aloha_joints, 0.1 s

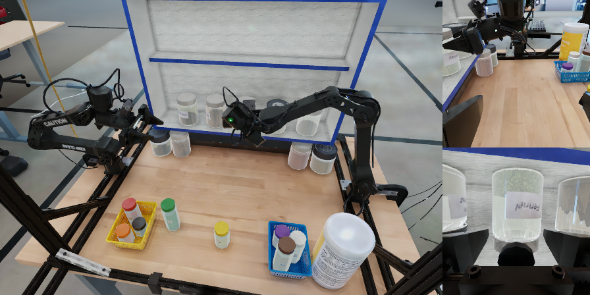R joints -3 108 76 -13 72 43, 186 -45 228, 96 16 -21, -17 99 -2, 80. L joints 5 9 23 -24 5 1, -1 239 257, -1 -98 -18, -100 1 1, 79. Camera -604 -89 740, 74 14 -66, 16 -99 -2
[0.082, 0.164, 0.402, -0.413, 0.080, 0.018, 0.99, -0.051, 1.890, 1.318, -0.227, 1.264, 0.757, 1.00]

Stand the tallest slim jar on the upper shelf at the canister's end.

[0.082, 0.164, 0.402, -0.413, 0.080, 0.018, 1.00, 0.003, 1.795, 1.304, -0.277, 1.248, 0.734, 1.00]
